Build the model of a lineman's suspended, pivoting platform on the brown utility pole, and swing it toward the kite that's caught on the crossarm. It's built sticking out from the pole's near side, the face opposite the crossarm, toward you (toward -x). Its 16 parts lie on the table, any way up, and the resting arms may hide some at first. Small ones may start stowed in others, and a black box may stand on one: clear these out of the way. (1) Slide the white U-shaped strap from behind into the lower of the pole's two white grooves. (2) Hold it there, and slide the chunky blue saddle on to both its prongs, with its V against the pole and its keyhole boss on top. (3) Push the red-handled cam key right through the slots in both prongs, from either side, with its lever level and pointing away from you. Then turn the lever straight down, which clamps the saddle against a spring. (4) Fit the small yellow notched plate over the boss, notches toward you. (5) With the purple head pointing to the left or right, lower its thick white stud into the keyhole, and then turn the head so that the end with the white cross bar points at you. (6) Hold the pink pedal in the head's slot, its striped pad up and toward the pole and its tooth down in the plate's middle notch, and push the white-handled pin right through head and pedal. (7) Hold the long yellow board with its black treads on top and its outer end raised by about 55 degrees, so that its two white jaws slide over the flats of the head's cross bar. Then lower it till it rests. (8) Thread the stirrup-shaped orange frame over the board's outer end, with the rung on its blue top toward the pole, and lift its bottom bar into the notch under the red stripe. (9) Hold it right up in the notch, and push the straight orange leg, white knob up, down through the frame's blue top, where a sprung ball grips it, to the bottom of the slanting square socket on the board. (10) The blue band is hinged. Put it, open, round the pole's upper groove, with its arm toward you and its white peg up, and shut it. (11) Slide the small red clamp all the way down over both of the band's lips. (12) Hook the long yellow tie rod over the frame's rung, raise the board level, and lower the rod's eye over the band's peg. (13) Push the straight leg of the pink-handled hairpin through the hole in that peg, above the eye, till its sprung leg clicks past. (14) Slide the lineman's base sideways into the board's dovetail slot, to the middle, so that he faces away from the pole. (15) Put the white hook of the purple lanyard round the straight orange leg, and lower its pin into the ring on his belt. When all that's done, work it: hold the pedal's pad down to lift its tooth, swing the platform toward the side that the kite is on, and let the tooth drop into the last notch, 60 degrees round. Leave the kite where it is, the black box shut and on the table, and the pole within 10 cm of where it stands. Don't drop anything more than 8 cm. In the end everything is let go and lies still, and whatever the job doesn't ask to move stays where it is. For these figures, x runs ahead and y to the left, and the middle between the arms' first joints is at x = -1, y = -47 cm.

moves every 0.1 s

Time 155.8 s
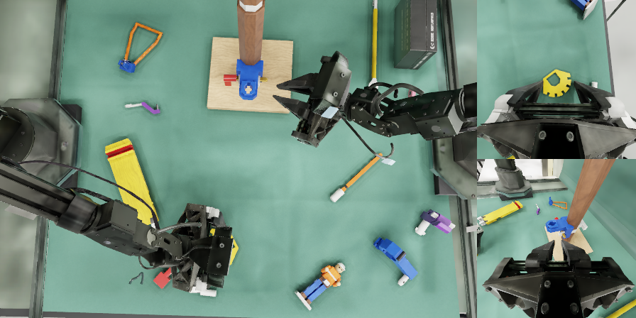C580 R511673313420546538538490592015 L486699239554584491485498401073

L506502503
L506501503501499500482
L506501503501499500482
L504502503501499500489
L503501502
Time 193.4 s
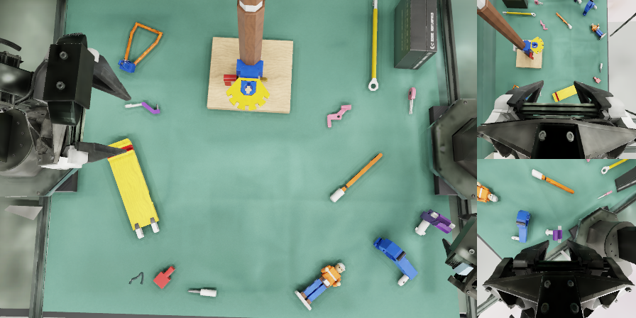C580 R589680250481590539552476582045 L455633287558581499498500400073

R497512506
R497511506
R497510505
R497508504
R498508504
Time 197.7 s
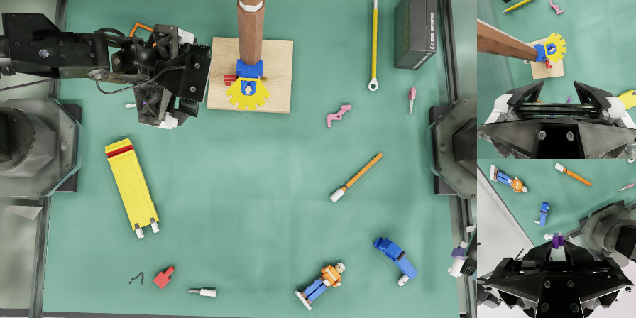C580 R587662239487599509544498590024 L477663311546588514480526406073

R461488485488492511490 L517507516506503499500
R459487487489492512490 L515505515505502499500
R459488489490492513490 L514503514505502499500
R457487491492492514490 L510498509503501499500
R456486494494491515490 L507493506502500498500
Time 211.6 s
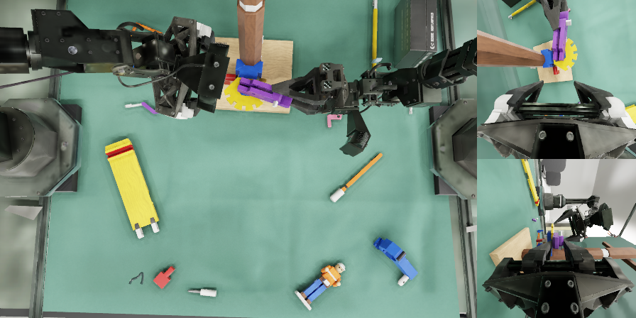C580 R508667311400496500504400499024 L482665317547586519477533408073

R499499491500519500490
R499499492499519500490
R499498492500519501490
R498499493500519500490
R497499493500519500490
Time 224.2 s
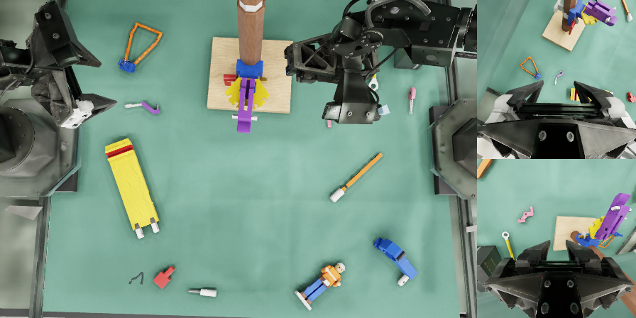C580 R527674319475597502403475495039 L438658312553582524542500409073

R541530496488500484500
R539528495488501485500
R535524494489501487500
R530520491490500489500
R526518490491500490500
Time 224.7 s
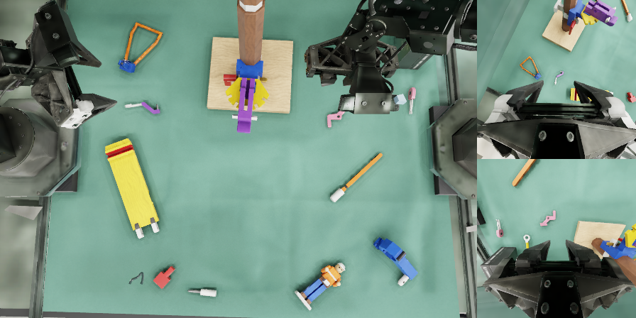C580 R541682319491599490400491498039 L438658312553582524542500409073

R522516490491500491500
R517512492493500493500
R515511493494500494500
R514510492494500495500
R514511491493500495500
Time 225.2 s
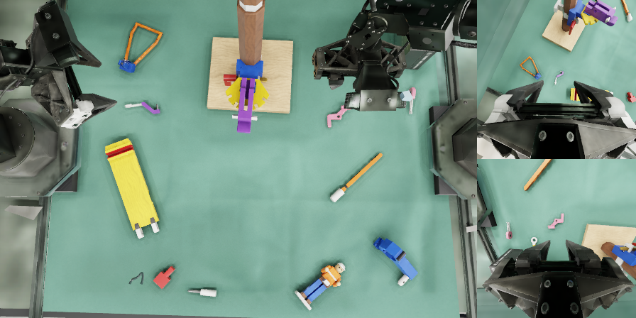C580 R545684318497599485400497498039 L438658312553582524542500409073

R514510492493500495500
R515510491494500494500
R514509491494500494500
R511509492495500496500
R508508493496500497500
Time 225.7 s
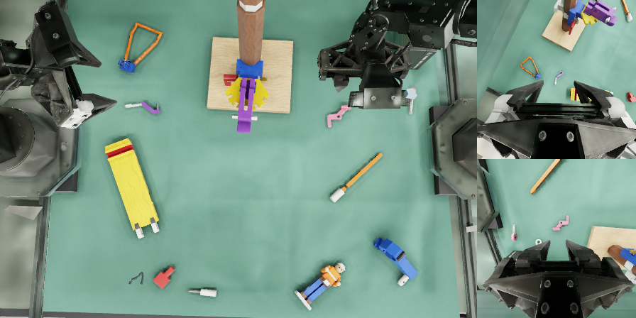C580 R548685318500598481400500499039 L438658312553582524542500409073

R506507494496499497500
R506507493496499497500
R505507494496500497500
R505506494497500498500
R504505495
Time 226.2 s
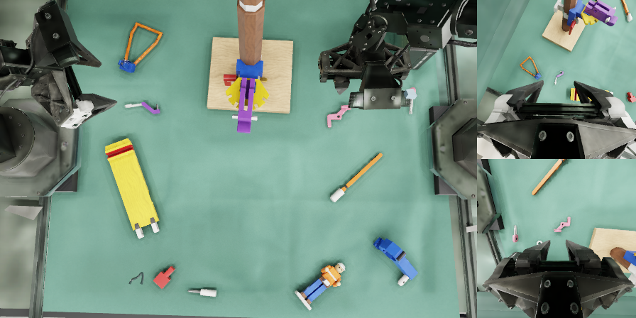C580 R549686317502598479400502499039 L438658312553582524542500409073

R503503497
R501502498
hold
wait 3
R500509495499497498500
R499516492498495497500
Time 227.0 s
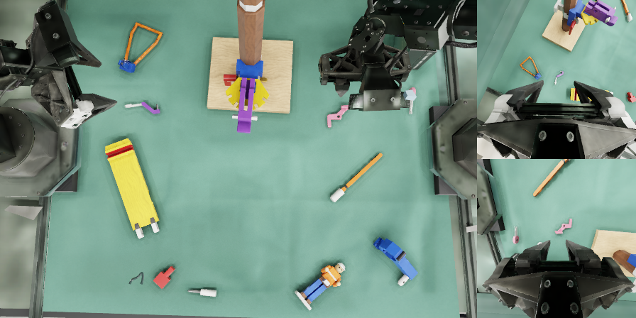C580 R550689316504597478400504497039 L438658312553582524542500409073

R499516492498495497500
R499514493499497498500
R499513494
R499512495
R499510495500498500500
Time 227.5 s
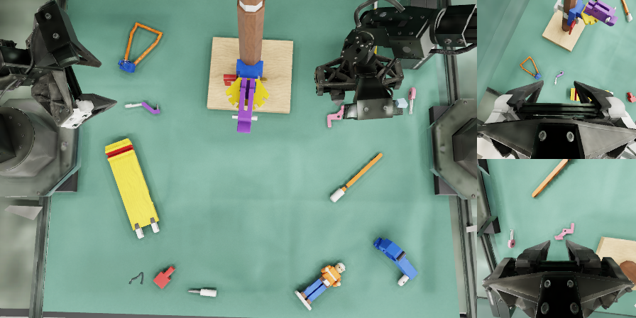C580 R550695314507597477400506494039 L438658312553582524542500409073

R500509495
R500508496
R500508496
R500508497
R500506497
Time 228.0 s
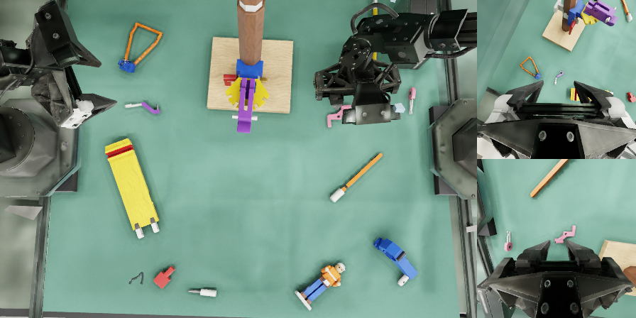C580 R550698313507597477400506494039 L438658312553582524542500409073

R499503498500499500494
R499501498500499500494
hold
R499499498
R500500498
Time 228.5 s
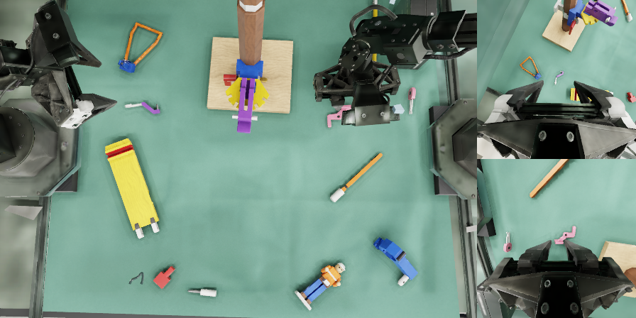C580 R550699312508597476400506493033 L438658312553582524542500409073

hold
hold
hold
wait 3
R500500500500500500475
R500500500500500500475
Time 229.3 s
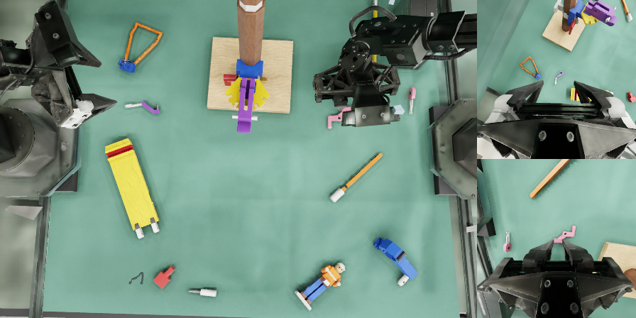C580 R550699312508597476400506493021 L438658312553582524542500409073

R500500500500500500486
R500499500500500500489
R500500500500500500489
R500500500500500500489
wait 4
R500492500 L515501497499503499500
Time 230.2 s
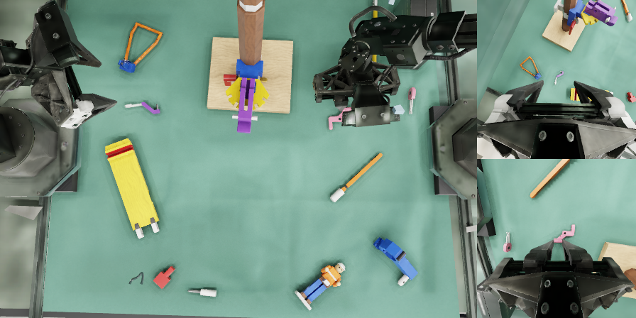C580 R550699312508597476400507493020 L438659312552582524542500409073

R499485500 L529502494498506498500
R498483500 L533500494498507498500
R495478500502499501490 L538498493498508497500
R492473499504498502490 L542497493498508496500
R490470498505497503490 L545497492498509495500
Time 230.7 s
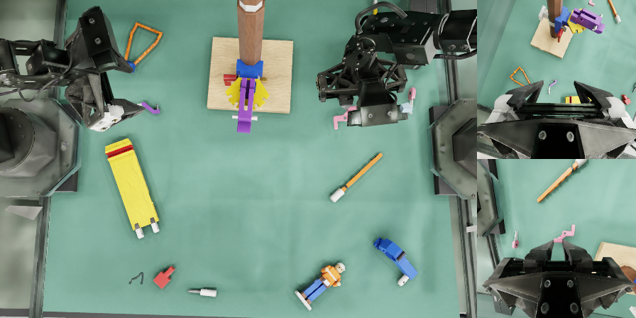C580 R551691311510597478401508490020 L452661310555582515532496405073

R491479499503498503490 L532495495498506496500
R490477497505497503490 L532494495498506496500
R488473494507495503490 L538495494498507496500
R486467490509492504490 L544496492498509495500
R488476493506494503490 L532494493498506496500
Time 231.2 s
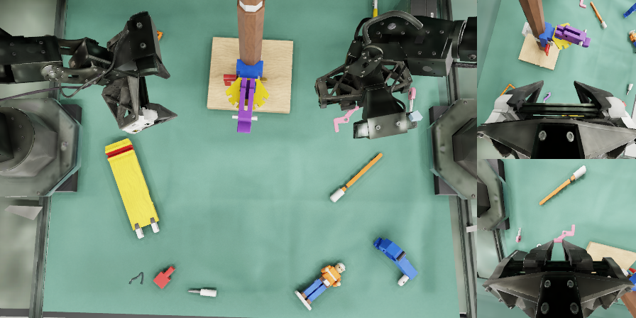C580 R548682307510599486402507482020 L466663308558581506521492403073

R489473492507494504490 L533492494498506495500
R489467490509494505490 L537494494498507496500
R488466489509494506490 L536493493498506495500
R488464487509493507490 L534493493498506495500
R490461487510493508490 L532492493498506495500
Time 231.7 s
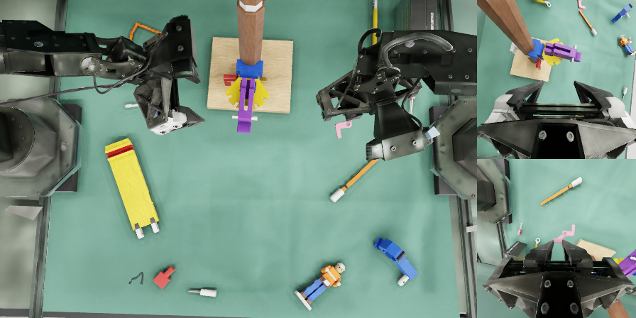C580 R546670302505600499404505473020 L479664306560580498512489401073

R491466489509494507490 L527491495498504496500
R491465488508494508490 L517490495499502496500
R491462488509494510490 L509490496500502497500
R491465490508495510490 L506489497500501497500
R490465490508495511490 L505489497500501497500
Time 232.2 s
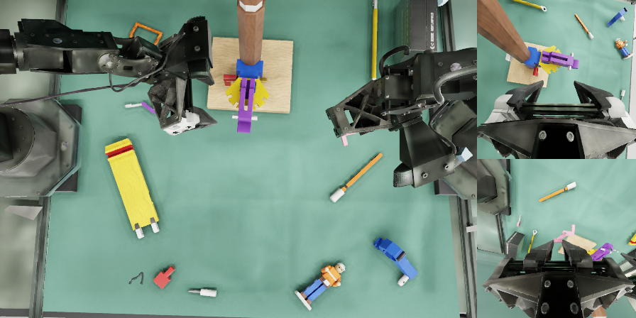C580 R545657297494599511407499464020 L484665305560580495509487401073

R489464491509494513490 L503490498500501497500
R485464492509492515490 L504489498500501497500
R482466493508491516490 L503490498
R477472497507491516490 L502492499
R474477499507490516490 L501494499
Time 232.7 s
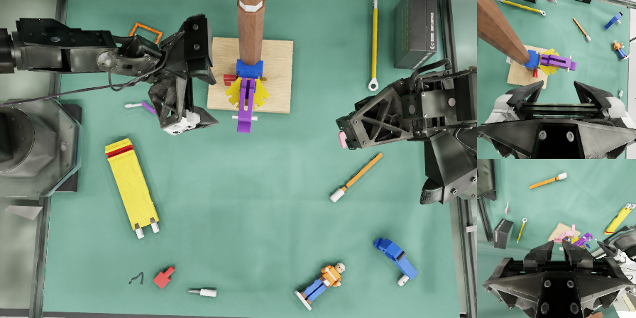C580 R540645294474594521414487451020 L484663305562578495508487401073

R470482502507489516490 L500497499
R468487505507489515490
R467493507507489514490
R467497508507488513490
R467501511508488512490
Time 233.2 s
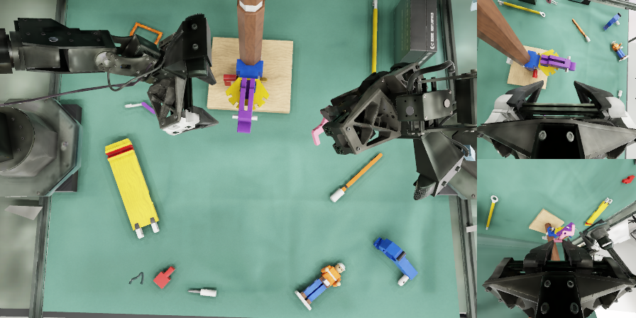C580 R527641295451584522429476434020 L484662305562578495508487401073

R468503513508489511490
R468506514509488510490
R468507514509488510490
R470508515509489510490
R471507516509489510490
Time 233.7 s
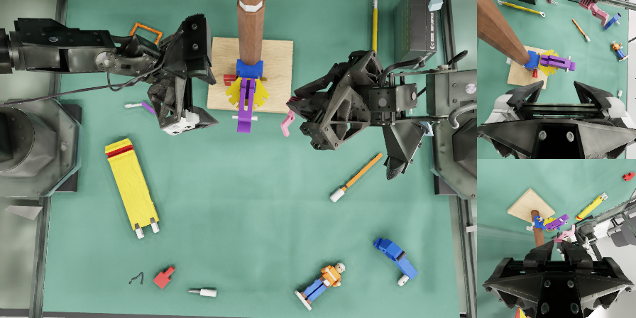C580 R514644299435573521447476418020 L484662305562578495508487401073

R473508516510489510490
R474508516510489510490
R476508516510488510490
R478508517510488510490
R482508514510489510490
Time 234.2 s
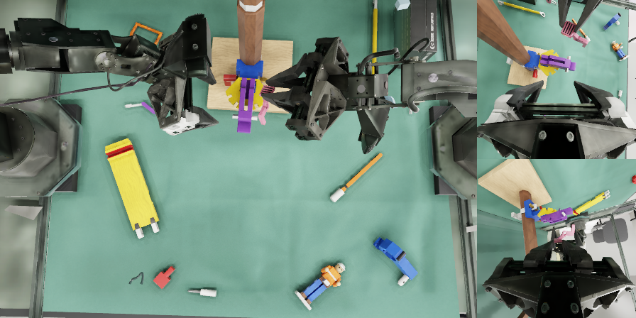C580 R504648305422559518467485407020 L484662305562578495508487401073

R485509511510489510490
R486506510510489511490
R488505512509491510490
R492502511506495507490
R494501510505496505490
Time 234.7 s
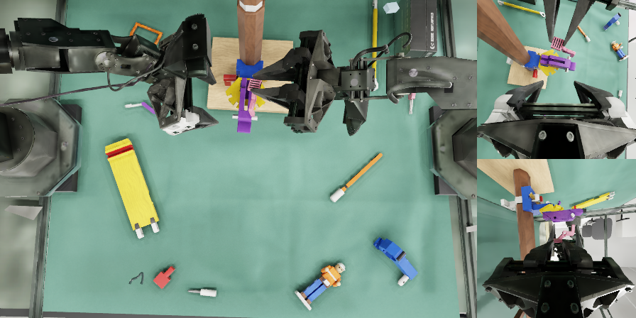C580 R500651309413547514481495402020 L484662305562578495508487401073

R494500510504497505490
R494500511504498505490
R494500511504498504490
R494499509502498504490
R495499509503498505490
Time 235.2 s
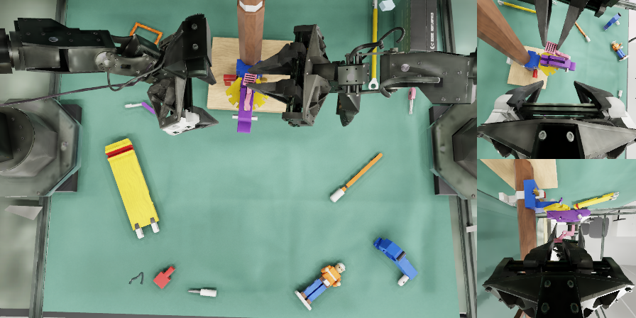C580 R498652311410542512486499401020 L484662305562578495508487401073

R496499509505497506490
R497499507503498504490
R498499506
R499499504
R498498504
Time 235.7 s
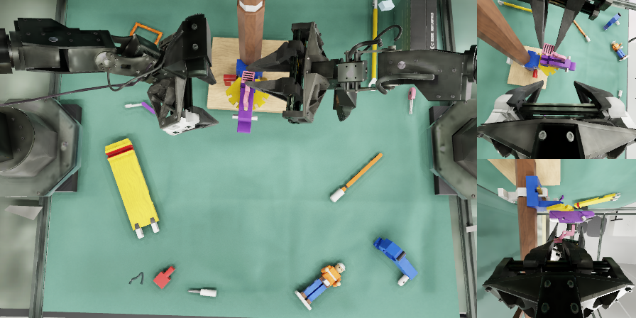C580 R498652312409539511489502401020 L484662305562578495508487401073

R499498504
R498497504
R499498504
R499498501
R499498501
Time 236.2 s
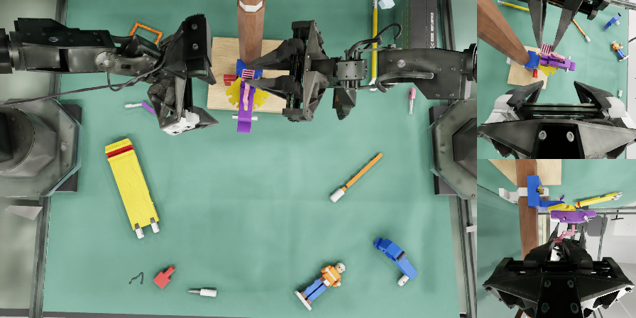C580 R497652313408538512488502401020 L484662305562578495508487401073

hold
R499498500
hold
hold
R499498500
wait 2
R499499500501499502490
R500500500501498502490
R500501500501497503490
R501503501501498502490
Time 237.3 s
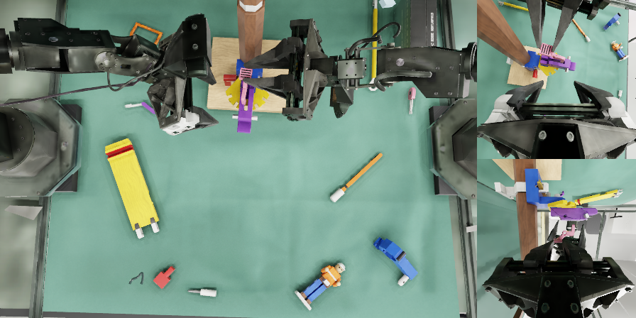C580 R497651313407534510490502401020 L484662305562578495508487401073

R502505500501497502490
R503506500501497502490
R504506500501497502490
R504507501501498501490
R504507499501498501490
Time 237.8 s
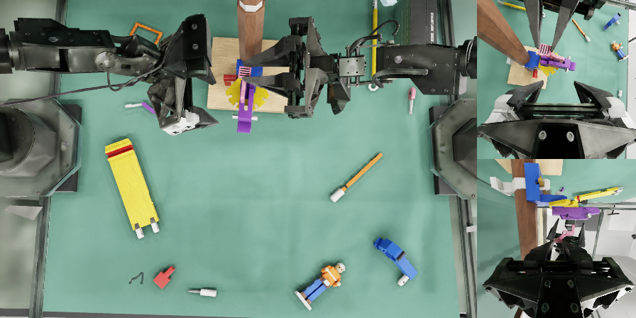C580 R496651313405530507494504400020 L484662305562578495508487401073

R504507499501497501490
R504506499
R504506500500498501490
R504506500
R504506500
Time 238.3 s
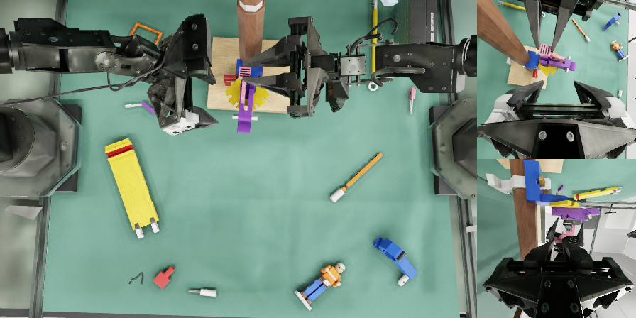C580 R496651313404527504497505400020 L484662305562578495508487401073

R504507500
R503506499
R503504499
R502503500
hold
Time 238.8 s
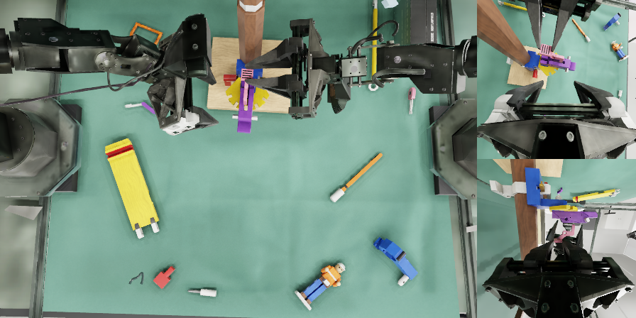C580 R497652313404528504497504400020 L484662305562578495508487401073

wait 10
R501500500
hold
hold
R501499499
hold
hold
hold
R500498499
hold
hold
hold
hold
R500500499
R499500499
R499502499
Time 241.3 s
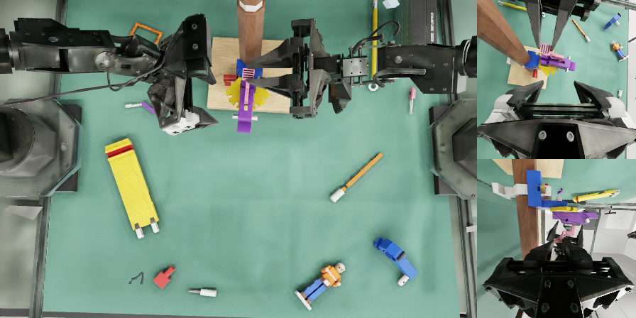C580 R498653314404527505496504400019 L484662305562578495508487401073

R499503498
R499504498
R499505498
R499507498
R499507498
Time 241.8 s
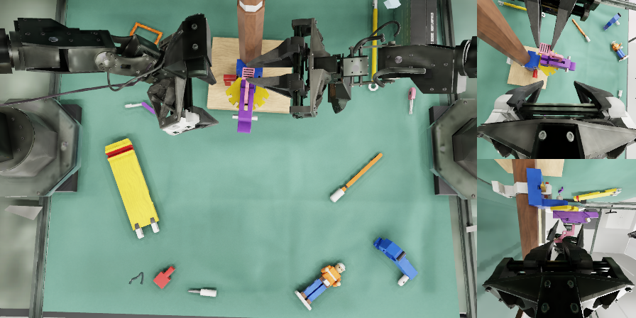C580 R498652314404526505496504400019 L484662305562578495508487401073

R499508498
R499509498
R499508497
R499508498
R499508498
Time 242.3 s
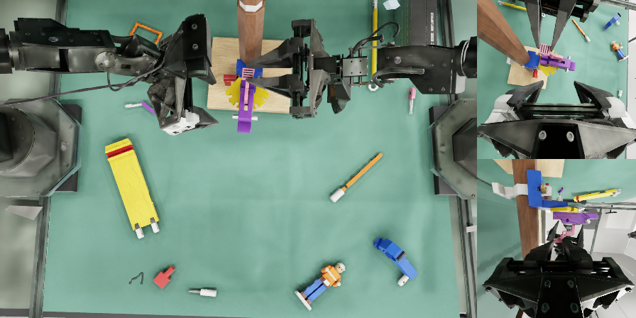C580 R498653314404526505496504400019 L484662305562578495508487401073

R499506498
R499506498
R499505498
R500504498
hold
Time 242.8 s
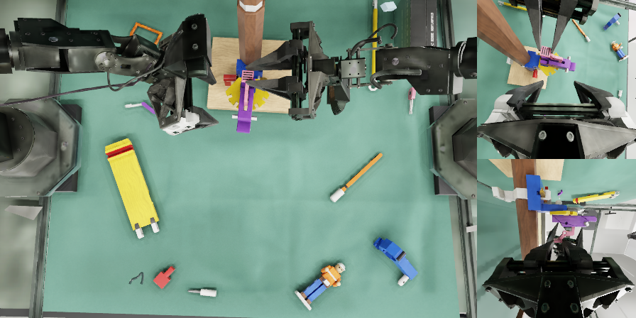C580 R498654313404528505496504400019 L484662305562578495508487401073

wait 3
R500502500
R500505501
R500507502
R500507502
R500506502
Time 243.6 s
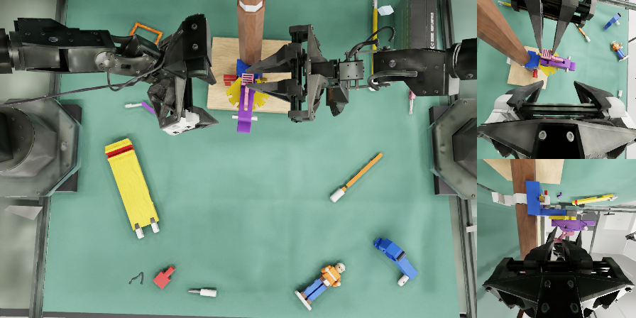C580 R497657313404528504497505400019 L484662305562578495508487401073

R500507502
R501504502
R501504502
R501503502
R501503502
R501503503
R501503502
R501503503
R501503502
R501503502
R501502502
R501502502
R501502502
R501502502
hold
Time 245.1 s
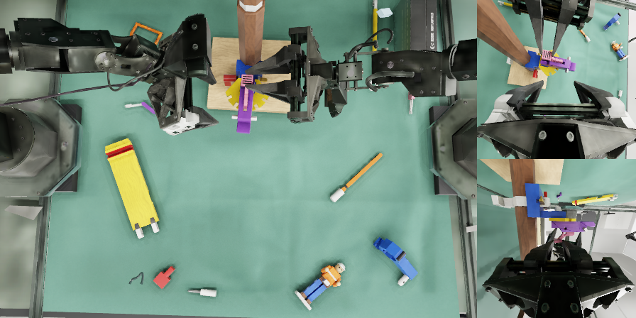C580 R497658313404527504497504400019 L484662305562578495508487401073

hold
hold
R498494498
R498494498
R498494498
R498495498500499503490
